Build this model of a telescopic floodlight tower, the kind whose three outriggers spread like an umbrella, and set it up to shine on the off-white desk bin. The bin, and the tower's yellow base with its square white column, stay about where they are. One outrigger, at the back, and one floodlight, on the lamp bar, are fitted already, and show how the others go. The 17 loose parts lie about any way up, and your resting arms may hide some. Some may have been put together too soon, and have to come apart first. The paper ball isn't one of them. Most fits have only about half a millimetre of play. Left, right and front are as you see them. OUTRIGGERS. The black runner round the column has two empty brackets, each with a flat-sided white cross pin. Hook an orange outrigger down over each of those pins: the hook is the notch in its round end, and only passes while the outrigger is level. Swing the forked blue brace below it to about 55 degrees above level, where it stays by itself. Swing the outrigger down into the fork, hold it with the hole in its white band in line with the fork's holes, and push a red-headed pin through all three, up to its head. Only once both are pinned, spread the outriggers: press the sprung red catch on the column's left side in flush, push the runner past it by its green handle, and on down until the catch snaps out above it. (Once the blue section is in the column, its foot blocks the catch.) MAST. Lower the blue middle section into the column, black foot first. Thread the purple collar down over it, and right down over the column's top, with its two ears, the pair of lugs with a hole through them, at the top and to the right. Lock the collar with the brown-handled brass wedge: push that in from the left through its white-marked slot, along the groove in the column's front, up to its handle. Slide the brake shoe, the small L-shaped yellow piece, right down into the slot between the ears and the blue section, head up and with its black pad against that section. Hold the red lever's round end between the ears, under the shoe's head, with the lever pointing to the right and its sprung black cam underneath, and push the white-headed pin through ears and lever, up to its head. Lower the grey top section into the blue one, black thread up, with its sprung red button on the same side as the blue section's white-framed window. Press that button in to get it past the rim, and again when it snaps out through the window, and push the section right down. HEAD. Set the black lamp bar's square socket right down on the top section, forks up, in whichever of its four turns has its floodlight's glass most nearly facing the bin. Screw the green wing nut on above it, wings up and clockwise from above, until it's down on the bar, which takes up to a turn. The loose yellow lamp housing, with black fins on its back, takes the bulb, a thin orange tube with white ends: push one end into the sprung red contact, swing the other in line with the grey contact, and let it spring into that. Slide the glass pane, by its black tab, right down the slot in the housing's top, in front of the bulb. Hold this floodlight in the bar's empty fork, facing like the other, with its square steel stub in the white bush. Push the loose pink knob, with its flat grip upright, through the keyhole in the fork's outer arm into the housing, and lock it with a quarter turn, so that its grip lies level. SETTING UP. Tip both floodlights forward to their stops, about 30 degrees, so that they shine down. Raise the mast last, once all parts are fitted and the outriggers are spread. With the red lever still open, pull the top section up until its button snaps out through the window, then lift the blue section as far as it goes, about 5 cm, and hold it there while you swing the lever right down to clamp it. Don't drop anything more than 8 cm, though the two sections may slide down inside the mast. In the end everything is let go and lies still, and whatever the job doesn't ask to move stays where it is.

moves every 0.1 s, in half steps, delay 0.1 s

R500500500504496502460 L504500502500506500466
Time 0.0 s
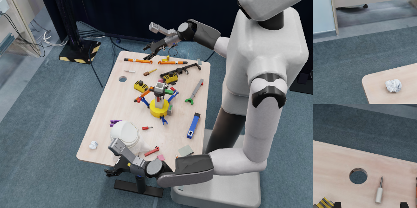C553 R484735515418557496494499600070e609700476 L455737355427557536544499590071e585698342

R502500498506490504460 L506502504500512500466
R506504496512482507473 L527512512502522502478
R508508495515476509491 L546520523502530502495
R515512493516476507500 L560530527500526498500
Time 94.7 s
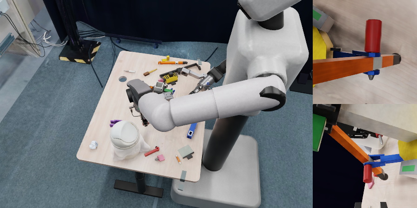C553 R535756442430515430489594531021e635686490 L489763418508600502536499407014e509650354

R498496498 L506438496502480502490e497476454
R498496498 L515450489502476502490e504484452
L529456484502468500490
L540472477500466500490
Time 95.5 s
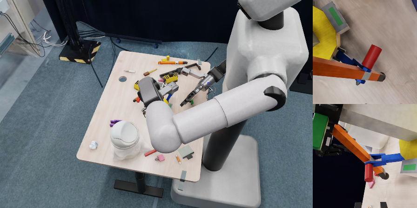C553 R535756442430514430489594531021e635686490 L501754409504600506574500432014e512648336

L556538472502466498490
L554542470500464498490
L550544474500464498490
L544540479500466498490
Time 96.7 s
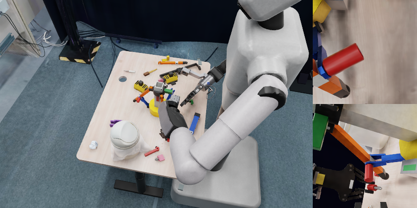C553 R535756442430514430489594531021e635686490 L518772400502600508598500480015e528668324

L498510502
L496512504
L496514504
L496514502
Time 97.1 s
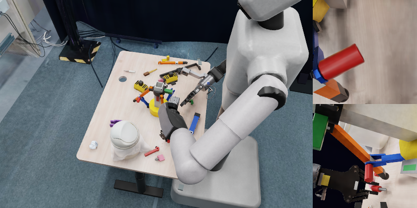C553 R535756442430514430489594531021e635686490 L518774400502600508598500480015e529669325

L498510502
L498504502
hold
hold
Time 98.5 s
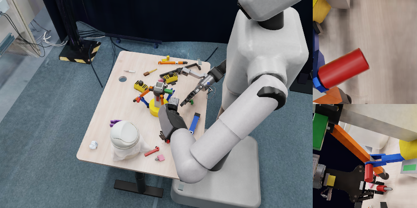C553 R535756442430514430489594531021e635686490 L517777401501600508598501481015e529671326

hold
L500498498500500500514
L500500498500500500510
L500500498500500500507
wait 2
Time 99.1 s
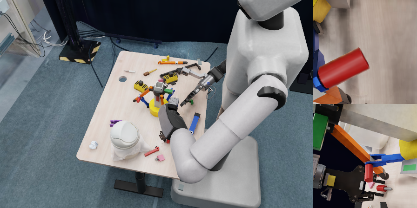C553 R535756442430514430489594531021e635687490 L517777401501600508598501481024e529670326

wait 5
R487504489 L500484500
R474506478 L500468498
R462506465 L496456498
R461508459 L496452498
R470506470506498496500 L494468500
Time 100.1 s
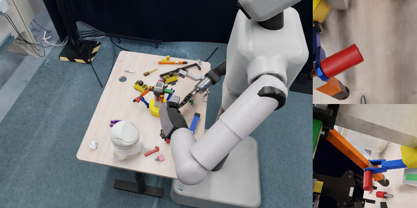C553 R528757436429514431489594531021e632688488 L518770400501600508598501480024e529668324

R481506485512496495500 L496488502
R504498522521494493507
R526498552527494490507
R524498550521496491505
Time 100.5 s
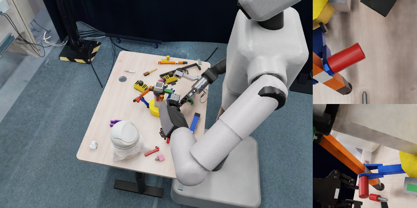C553 R528758440432528432493589544027e633687491 L517769400500600508598501480024e528667323

R523500548519494493500
R524500560521494491500
R523502574523496492500e522468530
R523502572521496491500e518470525
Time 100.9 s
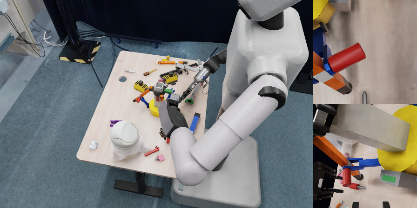C553 R532758451437541435496583556027e637680498 L517769400500600508598501481024e528667323

R521504572519496491500
R519504574519496493500 Le492490503
R519504574519496493500 Le490490503
R519504574519496493500
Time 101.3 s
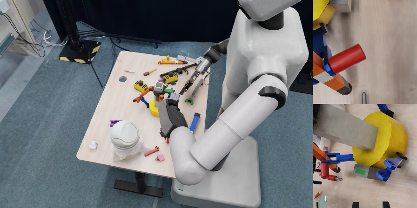C553 R536759466441553439498575567027e639674504 L517768400501600508598501481024e527666323

R516502575519496493500
R514504575519496491500
R514504575519496491500
R515504573517496493500e501480518
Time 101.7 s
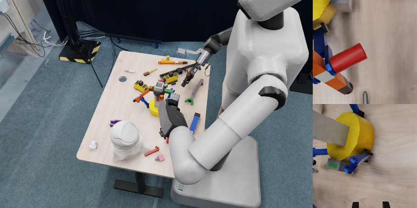C553 R539759481445563445500565576027e640669509 L517768400501600508598501481024e527666323

R511502545510498497500e502492506
R509504547510500497500
R514506561515498493500
R514506577517496491500
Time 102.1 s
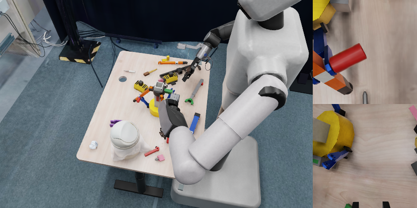C553 R541760491448569450501558581027e639666513 L517768400501600508598501481024e527665323

R514506579519496491500 Le492490501
R514506579519496493500 Le490490503
R514506577519496493500 L496498498
R509504547510498495500
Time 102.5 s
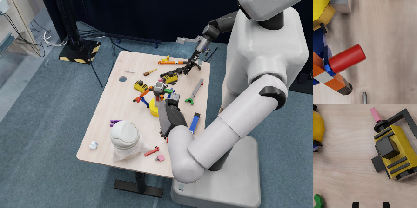C553 R543761506453578458501548588027e637662517 L517768400501600508598501481024e526665324

R509504547512498495500e496496506
R511506563517498493500e495492508
R510504577519498491500
R508504549512498495500
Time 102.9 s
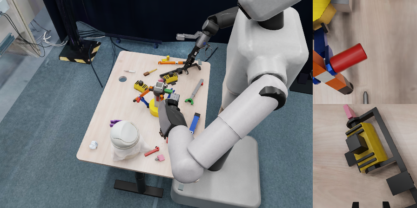C553 R545762518457584466501538592027e636659519 L517768400500600508598501481024e526664324

R506504549514498495500
R510506561519496491500
R509504567521496491500
R505500546514498495500 Le492490503
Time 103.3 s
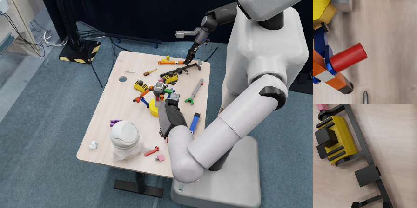C553 R547763528462589475500527596027e634657522 L517768400500600508598501481024e525664324

R505502536514498495500 Le490490505
R507504537517498493500
R506502531515498493500
R502500524510498495500
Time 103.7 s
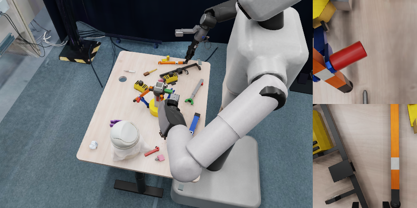C553 R548763534465592483499518598027e633656524 L517768399501600508598501481024e524663324

R501500520508498497500
R501500516506498496500
R505502514510498495500
R505502516517496493500e502506496
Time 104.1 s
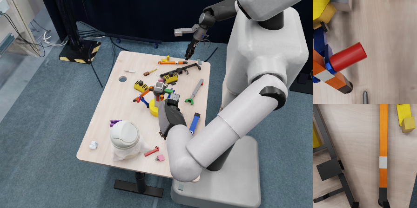C553 R548763539468594490499510599027e632655524 L517768400501600508598501481024e524663324

R503502510519496491500e502508496
R499500510514498495500 Le492490505
R498500502506498498500 Le492490505
hold
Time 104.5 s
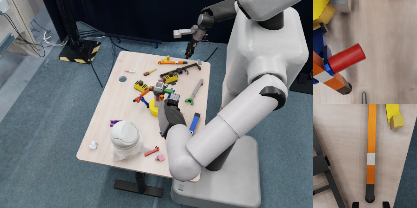C553 R548763541472596498497501600027e632656524 L517768400501600508598501481024e524662325

hold
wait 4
R496518500
R492536499500500498500
R488542501
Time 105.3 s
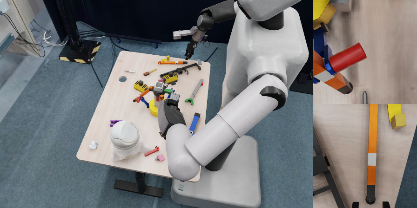C553 R548767541473596499496500600027e630658524 L517768400501600508598501481024e523662325

R484534503
R488526501500502500500
R490522501
R492520501
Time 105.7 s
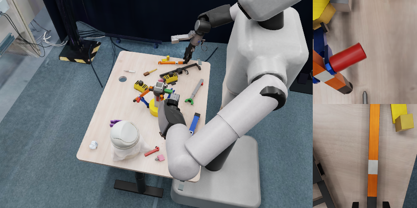C553 R546773541474596499497500600028e627662523 L517768400501600508598501481024e523662325

R494516502
R496514500
R496514502
R496514502
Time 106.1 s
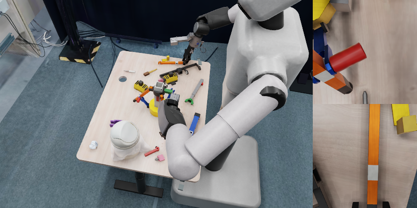C553 R545776541474596499497500600028e625665523 L517768400501600508598501481024e523662325

R496510502
R498506500500502502485
R500506500500502502485
R502504502500500500477
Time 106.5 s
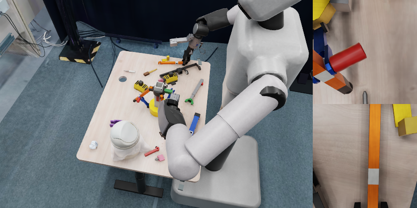C553 R545778541473596499497500600015e625666522 L517768400501600508598501481024e523662325

R502500504500500500485
R500500502500500500489
R500500502500500500489
R502500502500500500489
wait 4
R500486502 L497502488508500499500
R500472502 L496502474514500497500
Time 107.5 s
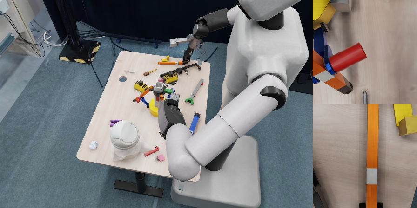C553 R545778541473596499497500600012e625665522 L517768400501599512598502480024e524661322

R496464502 L492502447514498495507
R498468502 L494500445514500495507
R500474500 L492502447512498497505
R500480500 L495502460508498499500
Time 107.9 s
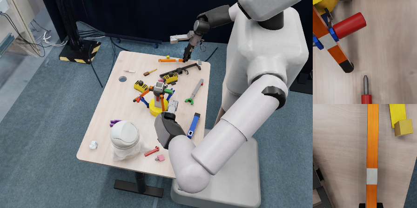C553 R545772541473596499497500600012e626662523 L515768392503598521598501480030e528657314

R498490500 L497502466506498498500
R498496502 L500502472508500497500
L498502474506500496500
L500502476504498496500
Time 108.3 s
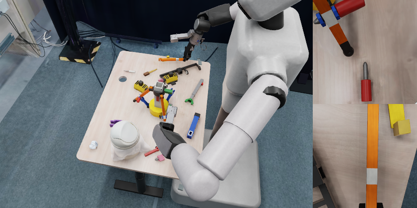C553 R545770541473596499497500600012e627661524 L514768387504596528598502480031e532653308

L499502480506498498500
L499502480506500498500
L502504478504500498500
L501504482
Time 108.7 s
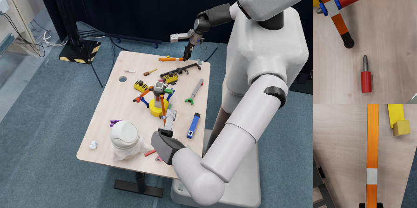C553 R545770541473596499497500600012e627661524 L513768384504594533598502480031e534652306

L503504488
L504502494
L504502496
L504502496
L504502496
L504502496
L504502496
L504502496
